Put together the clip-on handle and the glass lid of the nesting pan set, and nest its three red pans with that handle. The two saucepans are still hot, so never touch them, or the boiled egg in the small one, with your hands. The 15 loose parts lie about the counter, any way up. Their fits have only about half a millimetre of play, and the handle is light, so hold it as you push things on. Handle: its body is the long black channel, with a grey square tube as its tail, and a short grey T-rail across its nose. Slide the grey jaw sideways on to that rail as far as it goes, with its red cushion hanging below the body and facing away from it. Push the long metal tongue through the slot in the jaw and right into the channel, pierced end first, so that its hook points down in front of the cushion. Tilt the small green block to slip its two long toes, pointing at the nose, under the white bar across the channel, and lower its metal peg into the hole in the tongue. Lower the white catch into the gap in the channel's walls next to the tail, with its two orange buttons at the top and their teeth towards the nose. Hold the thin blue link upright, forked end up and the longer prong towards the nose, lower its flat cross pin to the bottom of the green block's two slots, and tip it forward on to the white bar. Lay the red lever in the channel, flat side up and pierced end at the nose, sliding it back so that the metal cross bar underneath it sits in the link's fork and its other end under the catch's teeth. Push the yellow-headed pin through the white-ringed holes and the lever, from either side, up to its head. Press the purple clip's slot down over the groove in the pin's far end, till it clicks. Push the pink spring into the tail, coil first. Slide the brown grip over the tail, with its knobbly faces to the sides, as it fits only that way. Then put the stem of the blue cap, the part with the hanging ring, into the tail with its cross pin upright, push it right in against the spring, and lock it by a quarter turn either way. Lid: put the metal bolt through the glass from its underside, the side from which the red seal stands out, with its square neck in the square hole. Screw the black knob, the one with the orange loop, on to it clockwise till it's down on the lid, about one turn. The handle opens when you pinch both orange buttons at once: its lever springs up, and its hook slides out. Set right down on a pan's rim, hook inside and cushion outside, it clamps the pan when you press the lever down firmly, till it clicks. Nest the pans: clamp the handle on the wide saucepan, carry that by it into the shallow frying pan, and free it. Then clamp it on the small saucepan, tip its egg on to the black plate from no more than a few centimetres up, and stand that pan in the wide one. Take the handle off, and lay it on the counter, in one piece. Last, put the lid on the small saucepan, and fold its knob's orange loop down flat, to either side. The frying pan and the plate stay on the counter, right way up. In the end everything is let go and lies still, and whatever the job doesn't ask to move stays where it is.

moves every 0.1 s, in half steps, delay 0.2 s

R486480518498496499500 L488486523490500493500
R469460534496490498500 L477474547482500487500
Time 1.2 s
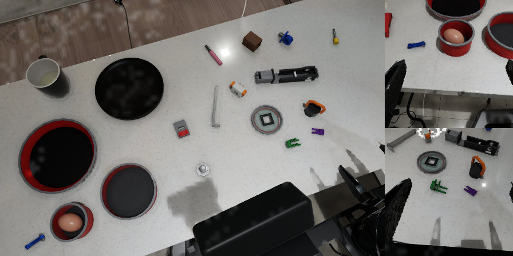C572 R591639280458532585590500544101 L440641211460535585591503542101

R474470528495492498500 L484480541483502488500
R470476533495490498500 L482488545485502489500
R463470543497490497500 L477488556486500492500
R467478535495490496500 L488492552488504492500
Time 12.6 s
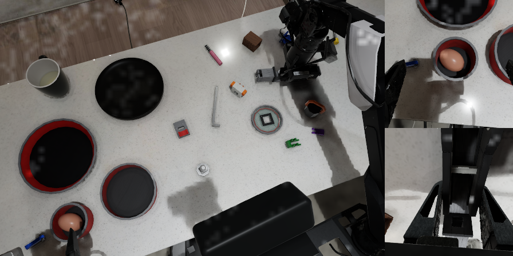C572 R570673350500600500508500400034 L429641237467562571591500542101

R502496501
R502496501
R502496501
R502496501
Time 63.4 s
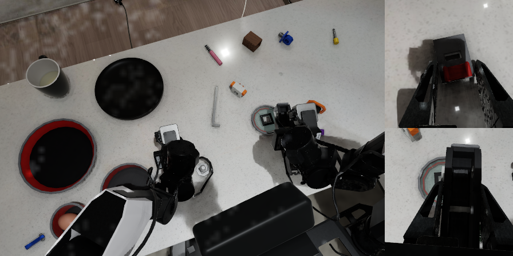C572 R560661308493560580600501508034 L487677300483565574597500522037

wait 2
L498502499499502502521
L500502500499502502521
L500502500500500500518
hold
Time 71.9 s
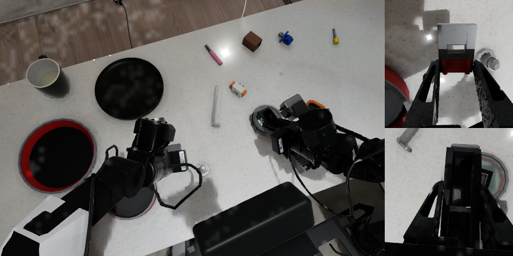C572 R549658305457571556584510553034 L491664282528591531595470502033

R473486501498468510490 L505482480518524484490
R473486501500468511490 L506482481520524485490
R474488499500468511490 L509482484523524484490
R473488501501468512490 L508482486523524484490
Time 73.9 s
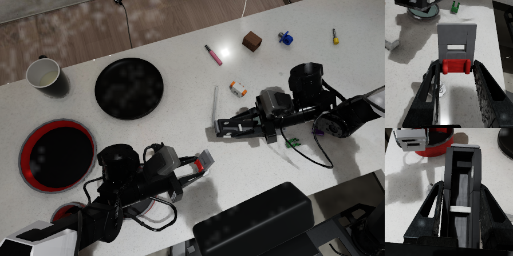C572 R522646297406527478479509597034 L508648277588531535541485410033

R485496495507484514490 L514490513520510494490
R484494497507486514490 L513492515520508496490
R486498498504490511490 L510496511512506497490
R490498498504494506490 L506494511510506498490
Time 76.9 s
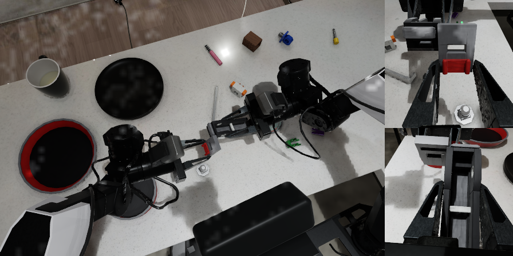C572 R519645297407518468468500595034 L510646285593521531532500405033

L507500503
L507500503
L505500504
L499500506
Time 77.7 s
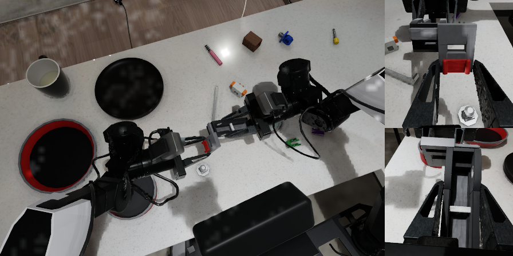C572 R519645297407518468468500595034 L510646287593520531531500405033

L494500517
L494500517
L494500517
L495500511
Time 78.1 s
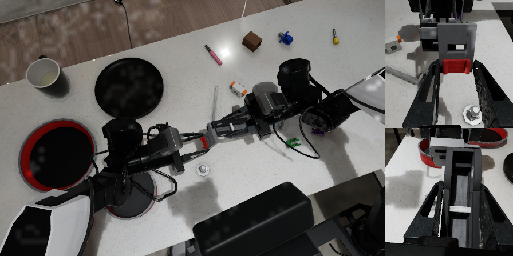C572 R519645297407518468468500595034 L509646290593521531532500405033

L495500511
L497500512
L497500512
L495500511
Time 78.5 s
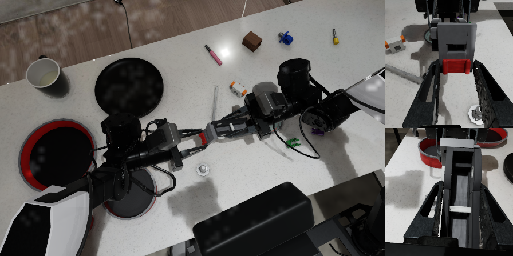C572 R519645297407518468468500595034 L509646292593521531532500405033

L494500513
L495500511
L496500509
L497500507
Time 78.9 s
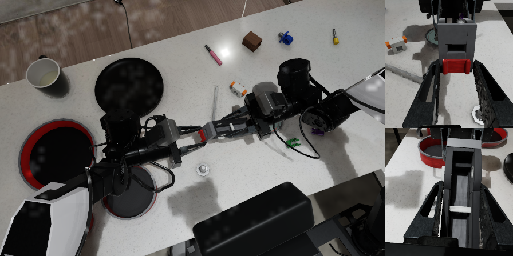C572 R519645297407519469468500595034 L508646293593520530531499405033

L498500505
L498498505
L498500505
L498500505
L498500505
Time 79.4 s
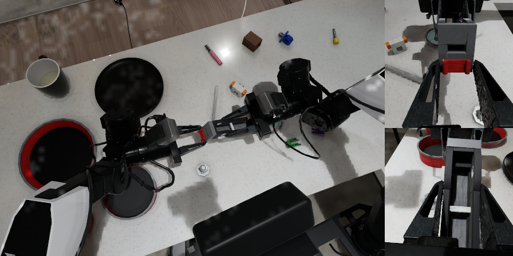C572 R519645297407519469468500595034 L508646293593520530531500405033

L498500504
hold
hold
L503500497500500500514
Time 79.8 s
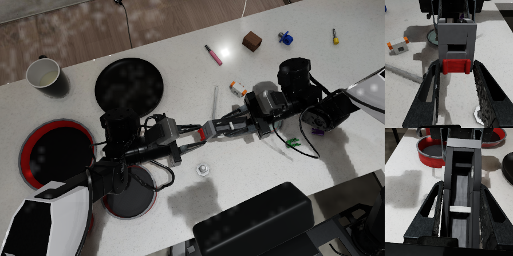C572 R518645298407518469468499595034 L508645294593520530531500405034

L507500490500502500512
L507500490498502499510
L508498488
L501498487
L496498485
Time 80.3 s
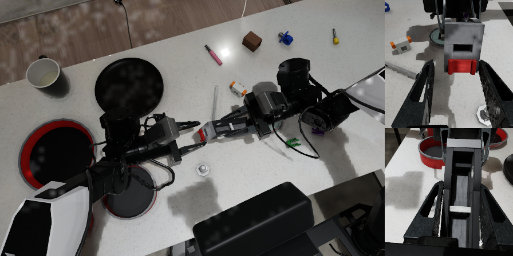C572 R518645297407518468467499595034 L508646294592521532532501405044

L491496485
L487496485
L491496485
L495496487
L501496487
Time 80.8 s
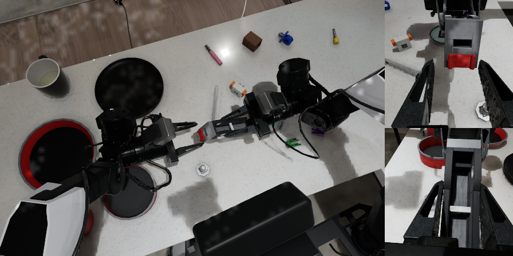C572 R518645297407518468468499595034 L505645294592521532533500406044

L503498488
L503498488
L503498488
L504498491
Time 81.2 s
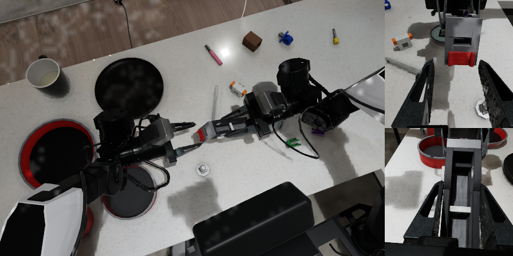C572 R518645297407518468468500595034 L505645294592521532533500405044

L503500493
L504500495
hold
hold
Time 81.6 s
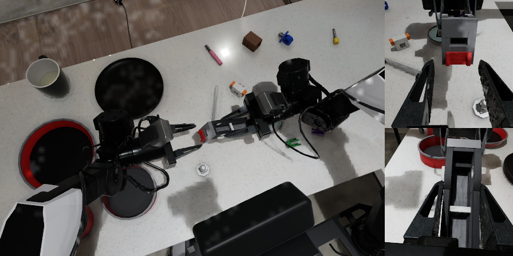C572 R518645297407518468468500595034 L505645293593521531532500405044

hold
R523498508495512491490 L475494491
R545496518492524483490 L450488484
R558490522494532480490 L463496499493488510482
R556484521496532480490 L492508514486480518481
R557484519495532482490 L518514513482480520489
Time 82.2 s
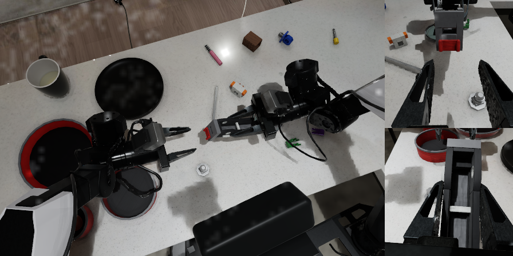C572 R526645300406527481482507598034 L499645292590526534536498407032

R556484521495532482490 L526516511480480520500
R556486521495530482490 L525516513482480520500
R555484520494530484490 L524516515484478521500
R556482523494532484490 L523516517487476520500
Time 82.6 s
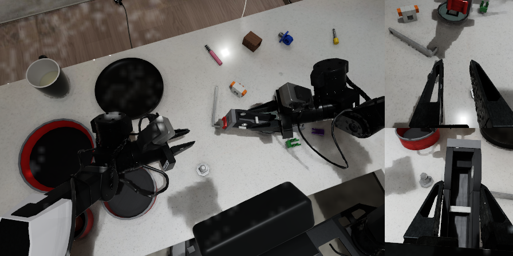C572 R535644303407538497501512599034 L502649294581542541549492413026

R556482523497532483490 L526516516487476520500
R556482523497532483490 L526516516487476520500
R556482521496532485490 L528518517489476519500
R556482523496534485490 L528522517491474520500
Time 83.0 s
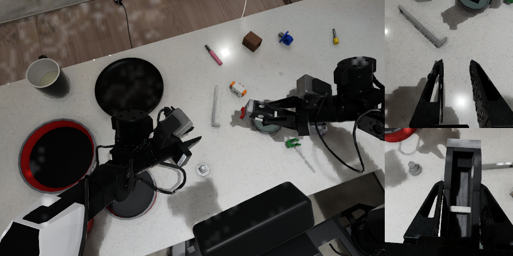C572 R546643307414549513524516596034 L505652297564558550565492425026

R555482525498534486490 L528522515491474520500
R556482523498532486490 L528522515494474519500
R556482523496532485490 L528520517496472518500
R555482525496534485490 L528522515496472518500
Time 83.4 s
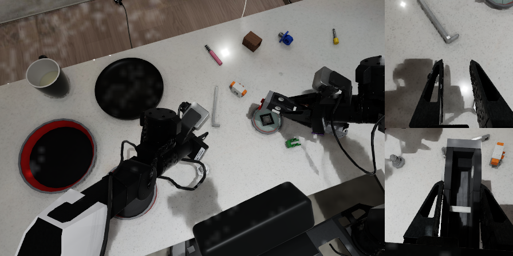C572 R557641310425559528545516588034 L508656301544569557580499440026

R555482525498534486490 L528522515498472519500
R535486516500520491490 L530522516501470518500
R514490508501508498490 L530524516503470519500
R503494503 L531524514505472518500
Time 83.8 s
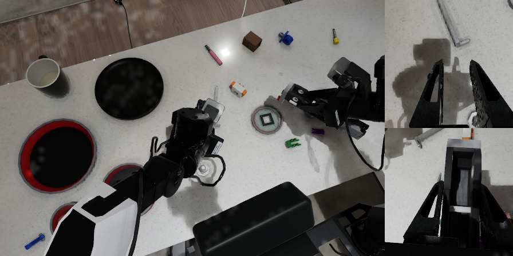C572 R566639314437567540563514577034 L512661305517574565592512462026

R503496503 L528524515506472516500
R501496503 L528524515508472517500
R501496503 L526522516510472516500
R501496503 L523518508507484510500
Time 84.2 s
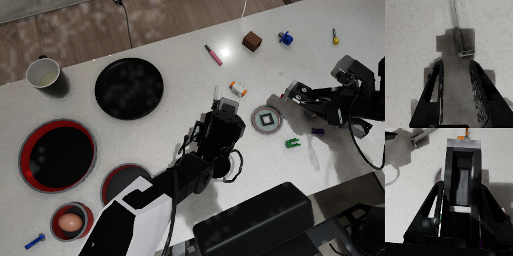C572 R567639314437567540563514576034 L515664308497572569595523480026

L514516508503496503500
L501512512
L497508516
L495510515
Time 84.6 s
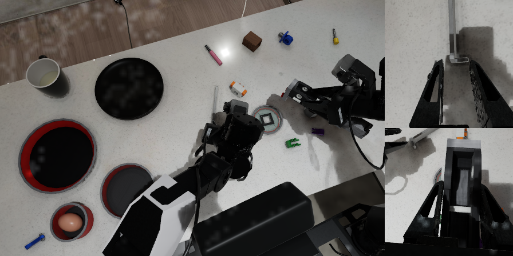C572 R567639314438567541564514576034 L518667309490570570595527487026

L495516515
L496514514
L497510512
L499506508
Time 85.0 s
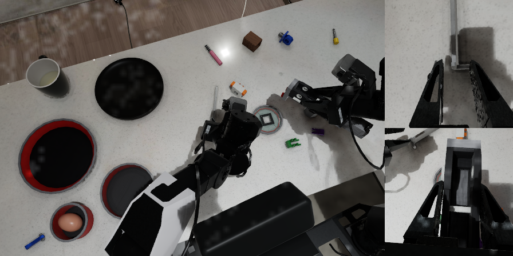C572 R567639314438567541564514576034 L517669311489570571595528487026

L500504504
hold
hold
hold
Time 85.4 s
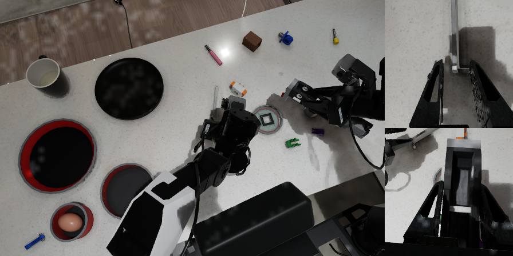C572 R567639314438567541564514576034 L517669312489570571595528488026

hold
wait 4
L497514512499498497500
L495528520498498495500
L492534523
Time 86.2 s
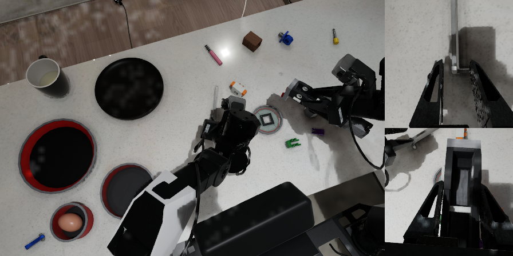C572 R567639314438567541564514576034 L518670313490570571596527488026

L494530519
L497520516
L498516514
L499510508
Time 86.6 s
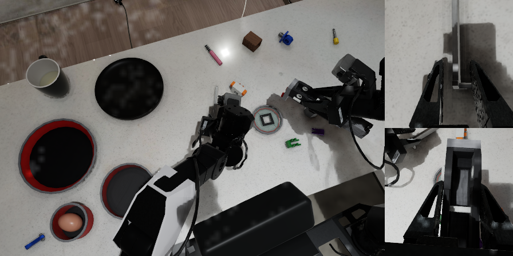C572 R567639314438567541564514576034 L516675317490570570596525488026

L499504502
L500500500498500499474
L500498500498500499474
L500498500500500500486
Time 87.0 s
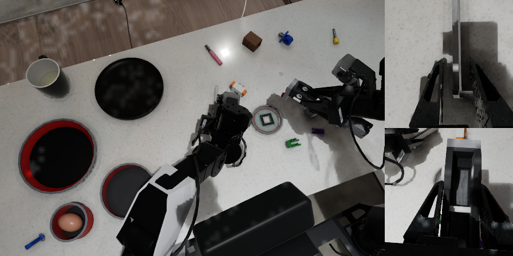C572 R567639314438567541564514576034 L516677318490571570596525488014

L500500500500500500495
L500498500501500498495
L500498500500500500495
hold
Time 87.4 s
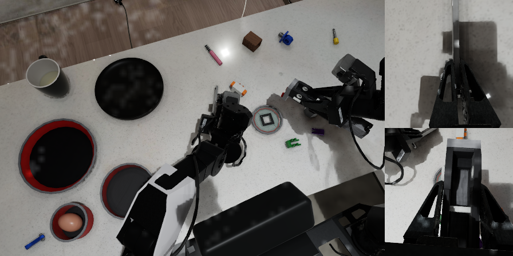C572 R567639314438567541564514576034 L516677318490571570596525488006

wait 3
L503484499
L505466498501500498495
L504456500
L503450503
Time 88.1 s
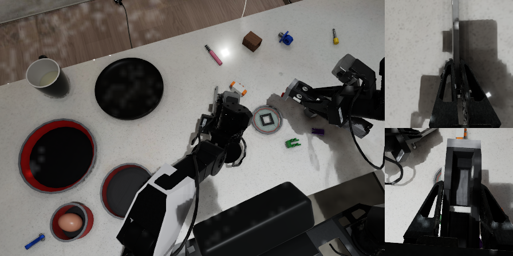C572 R567639314438567541564514576034 L516676318490572569596525487006

L503464503
L504482502
L504494500
L504496500
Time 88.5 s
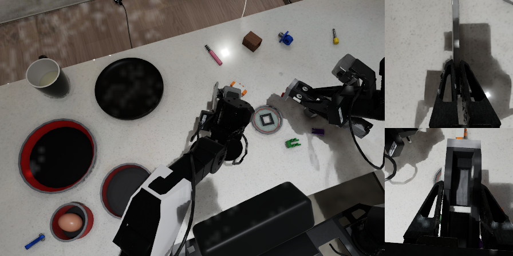C572 R567639314438567541564514576034 L516670318491571570596525488006

L504496500
L504496500
L503498499
hold
hold
